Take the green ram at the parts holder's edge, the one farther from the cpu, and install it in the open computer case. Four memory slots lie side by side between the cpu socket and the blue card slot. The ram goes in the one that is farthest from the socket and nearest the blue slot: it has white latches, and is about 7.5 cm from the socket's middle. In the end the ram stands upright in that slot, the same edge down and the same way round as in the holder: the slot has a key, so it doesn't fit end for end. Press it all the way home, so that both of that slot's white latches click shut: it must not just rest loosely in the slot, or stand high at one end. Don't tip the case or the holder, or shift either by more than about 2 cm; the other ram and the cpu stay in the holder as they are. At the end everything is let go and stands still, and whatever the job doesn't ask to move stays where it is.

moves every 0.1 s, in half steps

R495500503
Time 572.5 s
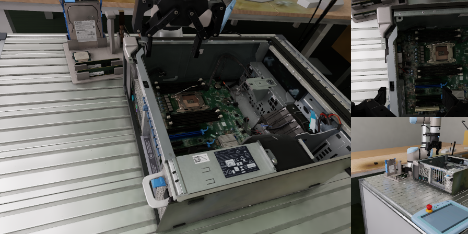C549 R506566340499600504598500521087

R478502511500496500500
R456506522500492498500
R429510539498488498500
R404516556498484498500
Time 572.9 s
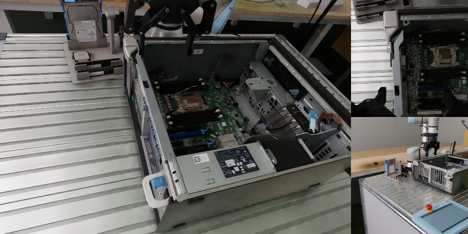C549 R501566342499600503597500524087

R386520575498480498500
R373526590498476498500
R370530605498474498500
R371534617498472498500
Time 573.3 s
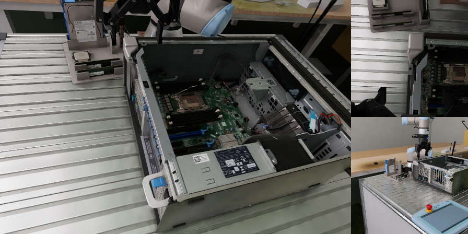C549 R488569350500600502595499532087

R378538624496470499500
R391540625496470499500
R404540622496472499500
R421540614498474500500
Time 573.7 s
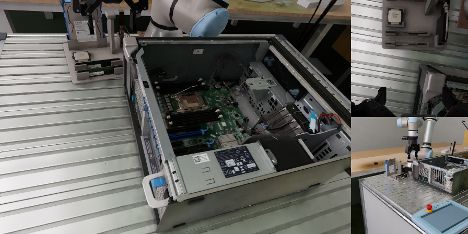C549 R472574367500600501590499544087

R436536600498478500500
R451532583498482500500
R467524563500486500500
R480516539500490500500
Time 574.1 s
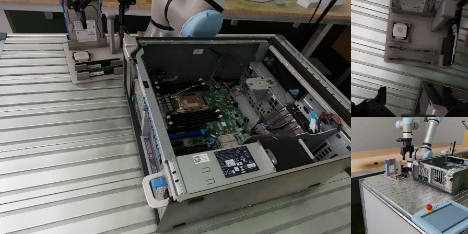C549 R466578377500600500586500551087

R489510523
R494504512
R497502507
hold
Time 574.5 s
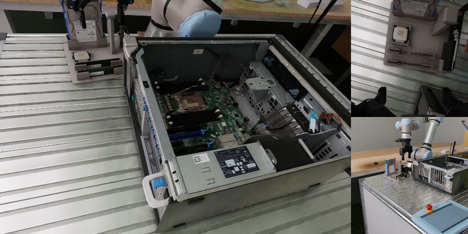C549 R465578379500600500585500553087

hold
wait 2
R498508500500496500500
R490528502500486500500
R482556504500472500500
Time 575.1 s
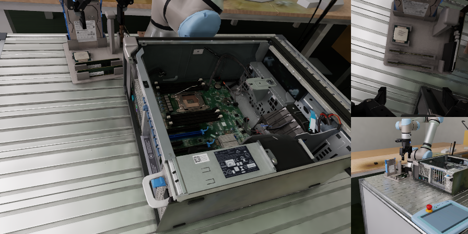C549 R464580380500600500584500555087

R475586508500456500500
R472610514500442500500
R474622520500434500500
R479624523500432500500
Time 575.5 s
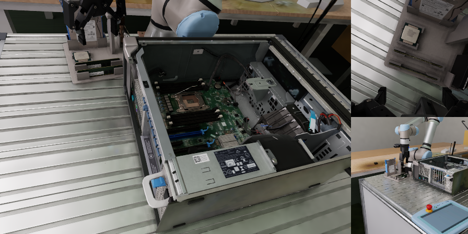C549 R461591381500600500570500572087

R487612523500436500500
R492588520500450500500
R497558515500466500500
R498534509500480500500
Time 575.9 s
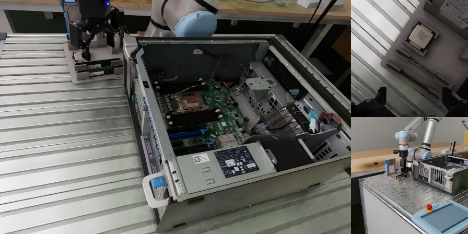C549 R460603384500600500552500585087

R499518504500490500500
R498508502
R500504500
hold
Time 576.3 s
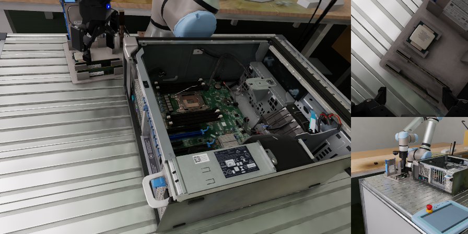C549 R460604384500600500550500587087

hold
hold
R500504500500486500460
R500506500500472500460
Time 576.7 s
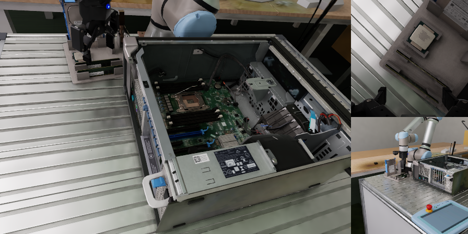C549 R460604384500600500548500588087

R500508500500460500460
R500510500500452500490
R500512500500446500460
R500514500500444500460
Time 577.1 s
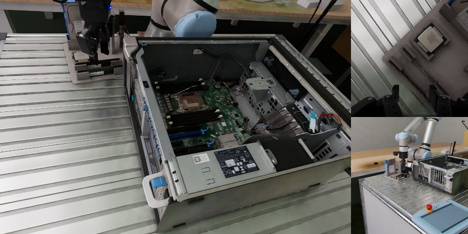C549 R460605384500600500531500595050

R500514500500444500467
R500514500500444500470
R500516500500444500474
R500516500500444500485
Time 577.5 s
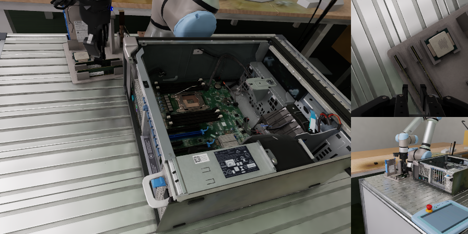C549 R460607384500600500511500599022

R500518500500442500500
R500518500500442500500
R500518500500442500500
R500520500500444500500
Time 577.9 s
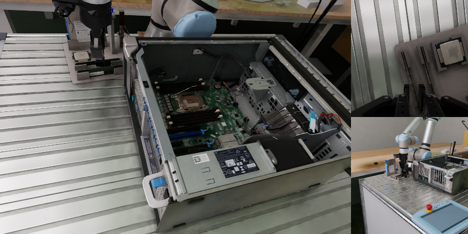C549 R460609384500600500483500599018

R500520500500444500500
R500522500500444500500
R500526500500458500500
R500532498500470500500
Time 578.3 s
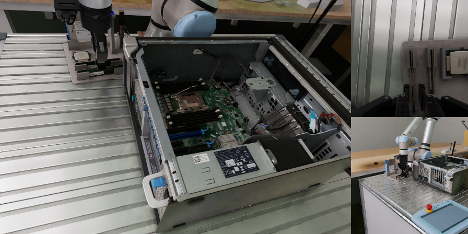C549 R460612384499600500462500593018

R500534498500484498500
R500534498500492498500
R500532500
R500528500
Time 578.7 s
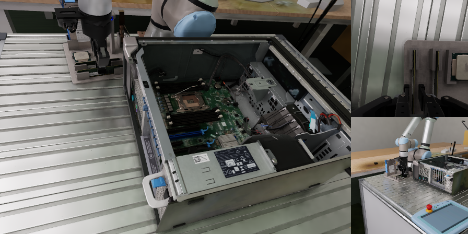C549 R460616384500600500457500590018

R500520500500498500482
R500512500500500500482
R500506500500500500482
hold
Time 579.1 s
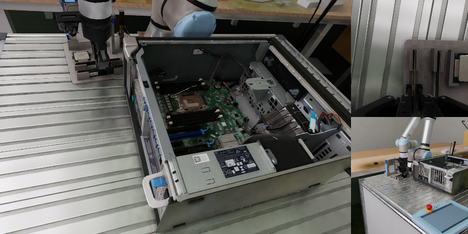C549 R460618384500600500457500590007

R500502500500500500489
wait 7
R500488500
R500476500
R502464500
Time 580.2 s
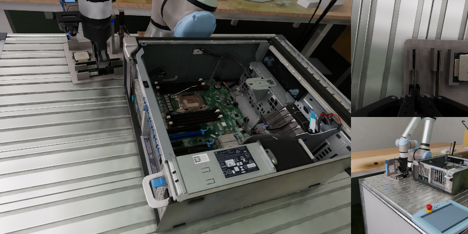C549 R460618384500600500457500590003

R498454498
R498450498
R498458498
R498468498
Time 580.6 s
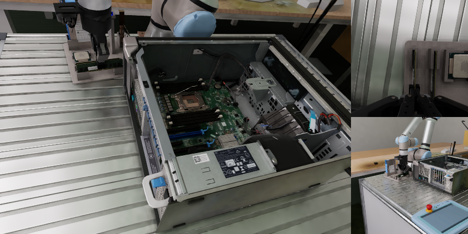C549 R460612384500600500457500590003

R498480498
R498488500
R498492500
R498496500
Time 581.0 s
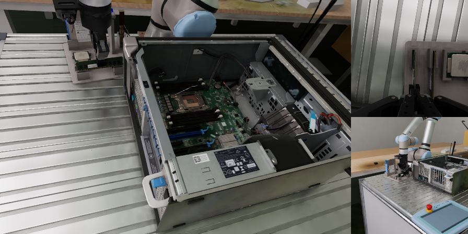C549 R460611384500600500457500590003

R498496498
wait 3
R499488496
R501462485500502500498
R506424474500504500498
R516378464500508500498
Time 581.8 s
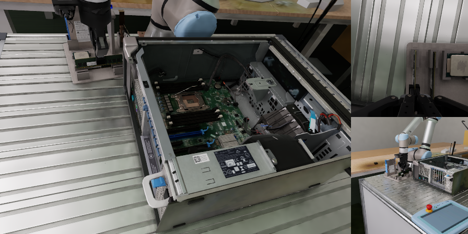C549 R460606383500600500458500591003

R532340458500510500498
R551312462500510500498
R567304471500510502498
R574318481500510502498
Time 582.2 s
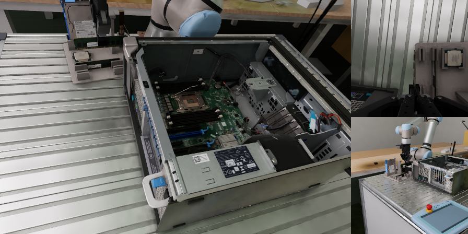C549 R465586378500600500461500592003

R566354491500508502498
R547400498
R529440500
R515468501
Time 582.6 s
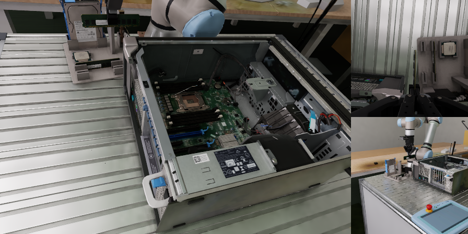C549 R471572377500600501464499593003

R508486500
R504494499
R502496500
hold
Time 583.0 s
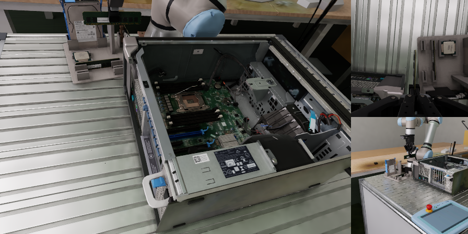C549 R472570377500600501464499593003

hold
R503498495
R516498482
R534496462498502500498
R560496437500504498498
R586496417
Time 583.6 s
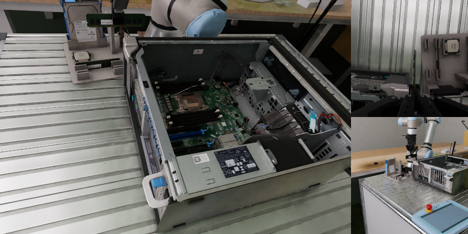C549 R475570374500600500465500593003

R615496400500506498498
R640498393500508500498
R663500394500508500498
R677502401500508500498
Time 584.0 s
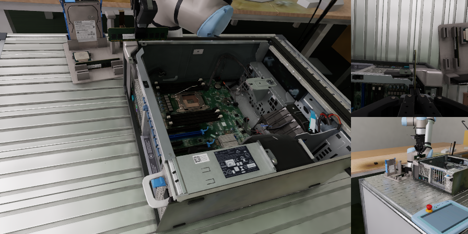C549 R491570361500600500467500595003

R682504414500508500498
R673504430500506500498
R654506447
R619504465
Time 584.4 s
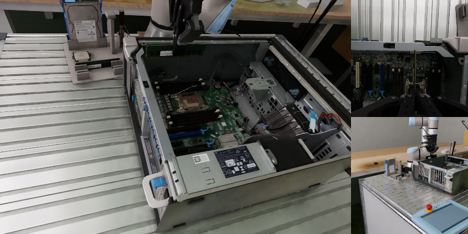C549 R512570351500600500470500595003

R579504478
R547502489
R523502495
R512502497
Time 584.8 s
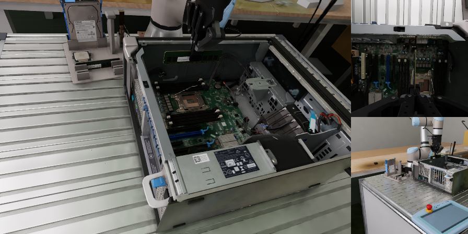C549 R519570350500600500470500595003

R505500497
hold
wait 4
R505518493
R515562476
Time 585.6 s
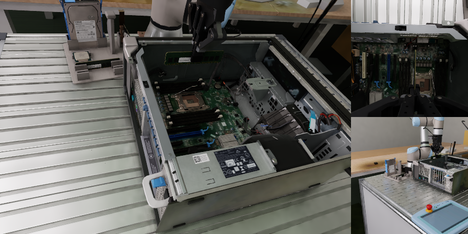C549 R520571349500600500470500595003

R532622460500502498498
R550680456
R565716461
R568718476502502498498
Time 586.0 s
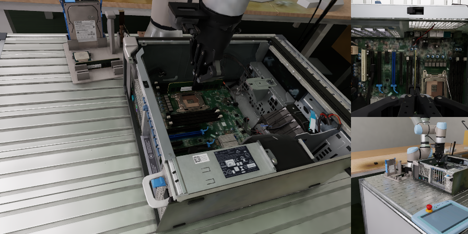C549 R525589343501600500471500596003

R559682491
R543628501
R526578506
R513542505
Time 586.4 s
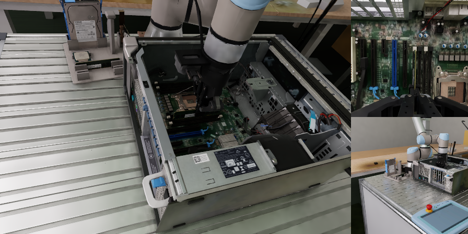C549 R530606342501600500471500596003

R507520505
R503510503
R503506503
R501504504
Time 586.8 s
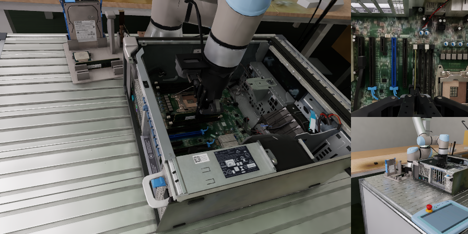C549 R531608342502600500471500596003

R501502504
R501502504
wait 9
R500502500
R500506500
R500506500
R500508500
R500510500
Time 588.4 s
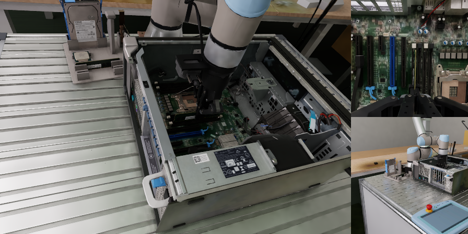C549 R531609343502600501471500596003

R500510500
R500512500
R500510500
R500510498
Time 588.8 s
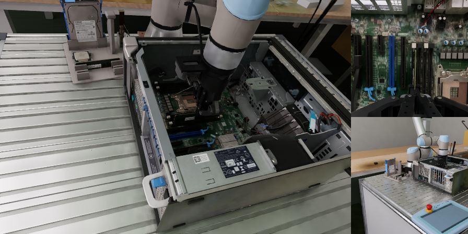C549 R531610343502600501471500596003

R500510498
R500510500
R500510500
R500510500
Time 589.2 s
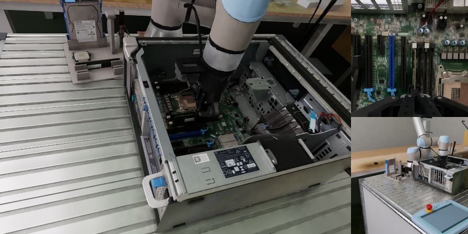C549 R531611343502600500471500596003

R500508500
R500508500
R500508500
R500508500
